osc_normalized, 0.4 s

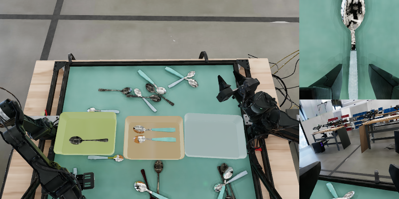R 188 -319 196, 90 43 1, 42 -87 -26, 80. L -219 316 36, -2 12 -99, -12 99 12, 31. Camera -290 -16 1016, 42 2 -91, 0 -100 -2

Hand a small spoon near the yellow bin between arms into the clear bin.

[0.000, 0.000, 0.000, 0.000, 0.000, 0.000, -1.00, -0.001, -0.001, -0.044, 0.033, 0.014, -0.004, 0.21]
